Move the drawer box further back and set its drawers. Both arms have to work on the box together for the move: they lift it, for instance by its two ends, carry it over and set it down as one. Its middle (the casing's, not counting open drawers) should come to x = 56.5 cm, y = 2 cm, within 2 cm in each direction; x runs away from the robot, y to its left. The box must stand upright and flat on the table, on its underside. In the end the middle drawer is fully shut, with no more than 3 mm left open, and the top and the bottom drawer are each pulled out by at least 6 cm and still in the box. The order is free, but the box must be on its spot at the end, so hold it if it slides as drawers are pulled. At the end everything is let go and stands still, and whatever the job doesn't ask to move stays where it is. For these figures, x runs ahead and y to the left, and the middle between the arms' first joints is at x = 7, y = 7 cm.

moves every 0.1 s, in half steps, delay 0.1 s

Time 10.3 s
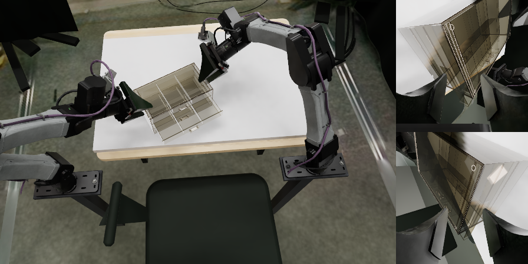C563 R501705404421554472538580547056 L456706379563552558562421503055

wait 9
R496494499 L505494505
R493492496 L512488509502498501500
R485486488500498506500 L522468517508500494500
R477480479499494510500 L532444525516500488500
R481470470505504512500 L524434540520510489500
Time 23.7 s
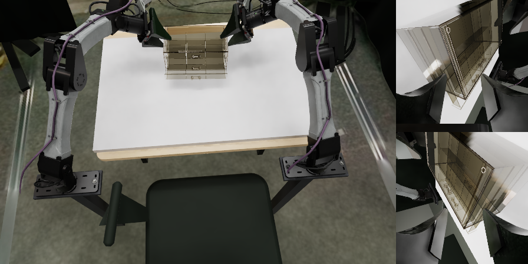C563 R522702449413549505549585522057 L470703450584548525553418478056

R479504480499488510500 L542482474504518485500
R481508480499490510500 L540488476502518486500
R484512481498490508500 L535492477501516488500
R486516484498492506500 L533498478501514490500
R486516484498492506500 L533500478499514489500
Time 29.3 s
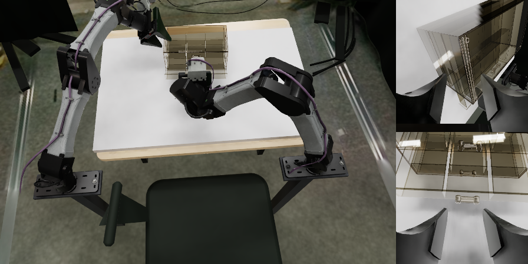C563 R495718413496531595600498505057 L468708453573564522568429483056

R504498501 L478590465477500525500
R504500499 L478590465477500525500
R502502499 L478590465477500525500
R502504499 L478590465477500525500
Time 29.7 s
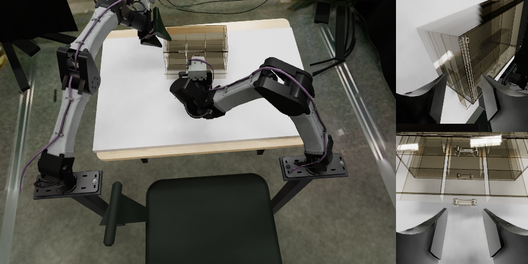C563 R496717414498528596600498503057 L468708453573564522568429483056

R502504499 L478590465477500525500
R502504499 L478590465477500525500
R503504497 L478590465477500525500
R503504497 L478590465477500525500
R502504499 L478590465477500525500
R503504497 L478590465477500525500
R502504499 L478590465477500525500
L478590465477500525500
L478590465477500525500
L478590465477500525500
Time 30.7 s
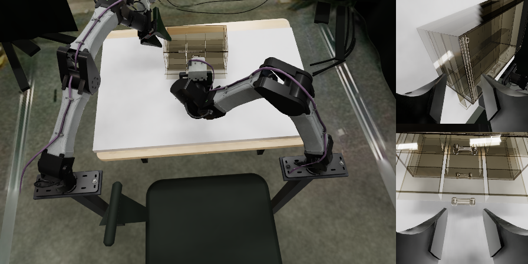C563 R496718414498529596600497503057 L468708453573564522568429483056

L478590465477500525500
R495506517499502502500 L478590465477500525500
R494514536498504501500 L478590465477500525500
R492514560 L478590465477500525500
R484506572495502503500 L478590465477500525500
R479494552 L478590465477500525500
R477484548496496505500 L478590465477500525500
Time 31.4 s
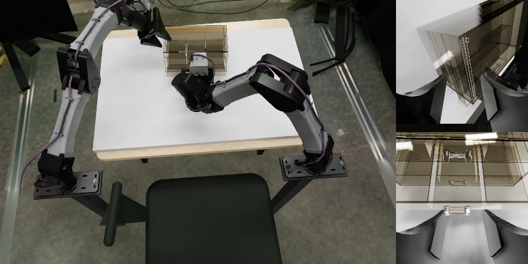C563 R498721422502530595600496499057 L468708453573564522568429483056

R476484541495494503500 L478590465477500525500
R477486546496494501500 L478590465477500525500
R482488536 L478590465477500525500
R483490531 L478590465477500525500
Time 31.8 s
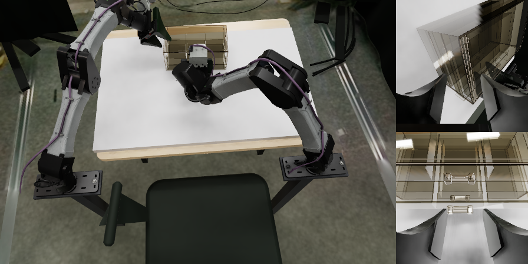C563 R497720428501532595600497499056 L468708453573564522568429483056

R482490526 L478590465477500525500
R482490526498496501500 L478590465477500525500
R485492525 L478590465477500525500
R485490525 L478590465477500525500
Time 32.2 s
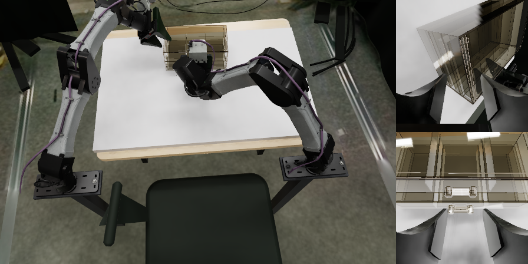C563 R497719432501533594600497500056 L468708453573564522568429483056

R485490525498498501500 L478590465477500525500
R485492525 L478590465477500525500
R485492519 L478590465477500525500
R486494513 L478590465477500525500
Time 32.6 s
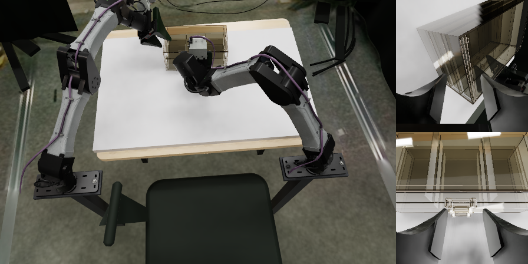C563 R497719435501534594600497500056 L468708453573564522568429483056

R487494511 L478590465477500525500
R487494511 L478590465477500525500
R487494511 L478590465477500525500
R487494511 L478590465477500525500
R487494509 L478590465477500525500
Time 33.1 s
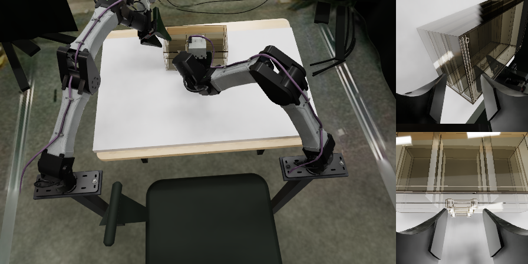C563 R497719435501534594600496500056 L468708453573564522568429483056

R487494509 L478590465477500525500
R487494509 L478590465477500525500
R487492509 L478590465477500525500
R488496491498498506500 L478590465477500525500
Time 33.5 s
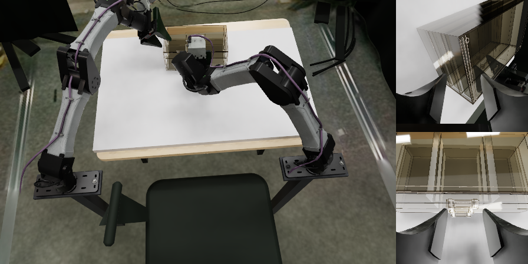C563 R497719435501535594600495500056 L468708453573564522568429483056

R488500476496498505500 L478590465477500525500
R489502464495498505500 L479590463477500525500
R491502464495498505500 L479590463477500525500
R493510471495498503500 L478590465477500525500
R494514478 L478590465477500525500
R495520482 L478590465477500525500
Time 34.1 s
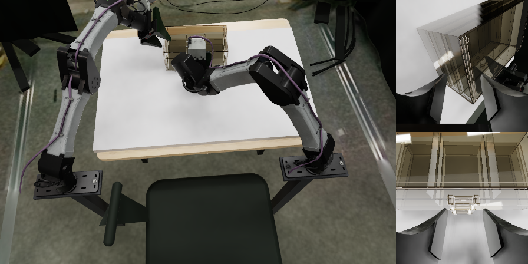C563 R496720434501536593600496500056 L468708453573564522568429483056

R496524484 L478590465477500525500
R495530486 L478590465477500525500
R495534488 L478590465477500525500
R495536488 L478590465477500525500
R495528488 L478590465477500525500
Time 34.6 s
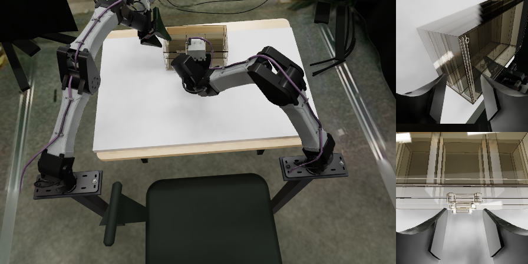C563 R496722434501536593600496500056 L468708453573564522568429483056

R495520488 L478590465477500525500
R495516488 L478590465477500525500
R495516486 L478590465477500525500
R495516486 L478590465477500525500
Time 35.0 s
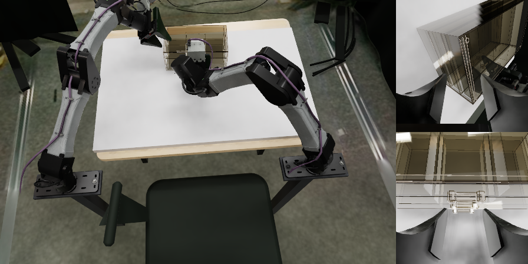C563 R496723434501536593600496500056 L468708453573564522568429483056

R495516486 L478590465477500525500
R499516489 L478590465477500525500
R499512489 L478590465477500525500
R496506493 L478590465477500525500
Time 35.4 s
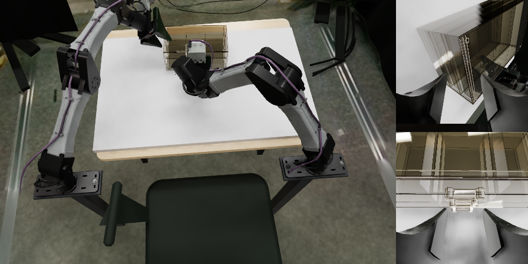C563 R496725433501537593600496500056 L468708453573564522568429483056

R495500495 L478590465477500525500
R495498496 L478590465477500525500
R497498497 L478590465477500525500
L478590465477500525500
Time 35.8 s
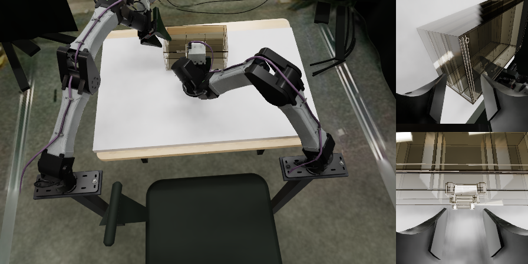C563 R496725433500537593600497501056 L468708453573564522568429483056

R501498504 L478590465477500525500
R502500509 L479590463477500525500
R501500513 L478590465477500525500
R502498515 L478590465477500525500
R500496515 L478590465477500525500
R498492514 L479590463477500525500
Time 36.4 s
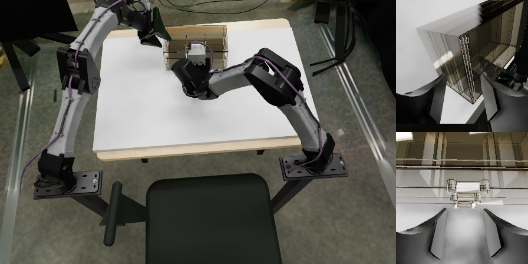C563 R495726432500538593600497501056 L468708453573564522568429483056

R499490512 L478590465477500525500
R499488512 L478590465477500525500
R499488512 L478590465477500525500
R499488512 L479590463477500525500
R499488512 L478590465477500525500
R499488512 L479590463477500525500
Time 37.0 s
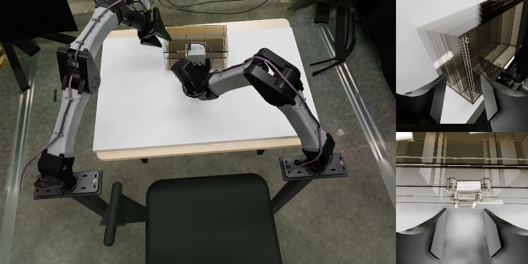C563 R495726432500538593600497502056 L468708453573564522568429483056

R499492510 L479590463477500525500
R500496506 L478590465477500525500
L478590465477500525500
L478590465477500525500
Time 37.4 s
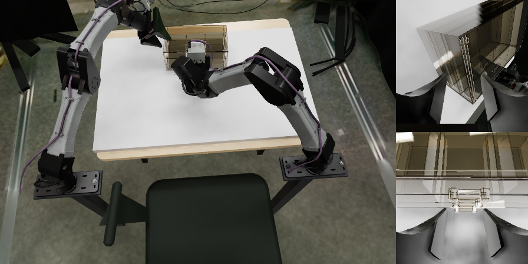C563 R495725434500537593600498501056 L468708453573564522568429483056

R501500502498500499469 L478590465477500525500
R500500506498500499469 L478590465477500525500
R500500506498500499481 L478590465477500525500
R498500506498500501491 L479590463477500525500
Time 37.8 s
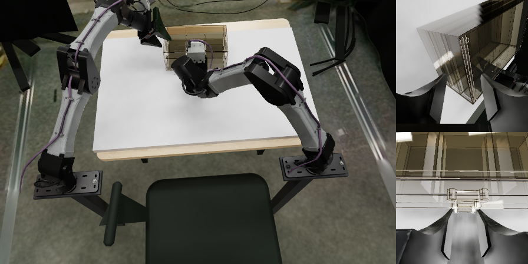C563 R495725434500537593600497501035 L468708453573564522568429483056

R497498489499500502491 L479590463477500525500
R497498472499500502491 L479590463477500525500
R499498452 L479590463477500525500
R503498435 L479590463477500525500
R505500412 L479590463477500525500
R506500402 L479590463477500525500
R505500406 L479590463477500525500
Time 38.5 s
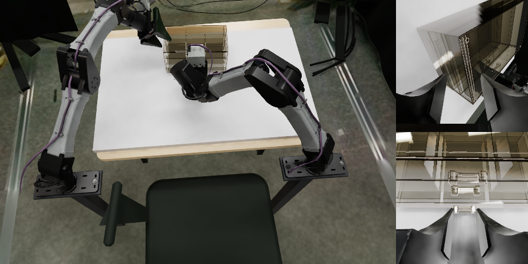C563 R496725428501536593600497501035 L468708453573564522568429483056

R505500412 L479590463477500525500
R506500433 L479590463477500525500
R505500452 L479590463477500525500
R506500464 L479590463476500527500
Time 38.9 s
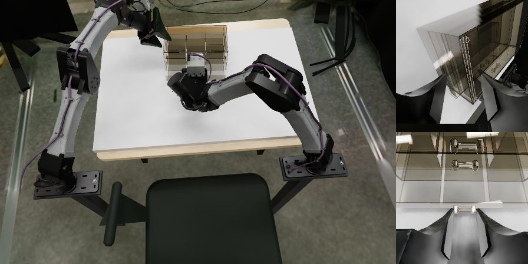C563 R496725420502535594600496500035 L468708453573564522568428483056

R505500468 L479590463476500527500
R505500468 L478590465477500525500
R505500468 L478590465477500525500
R505500474 L478590465476500527500
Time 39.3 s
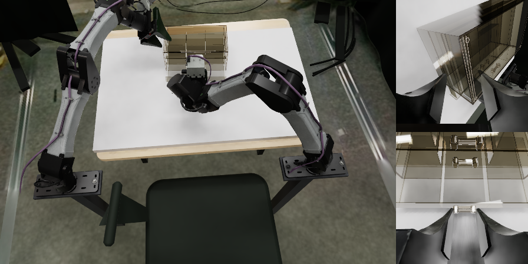C563 R496725419502535594600496500035 L468708453573564522568428483056

R506500487 L478590465476500527500
R505500495 L478590465477500525500
R504500501 L479590463477500525500
R503500503 L478590465477500525500
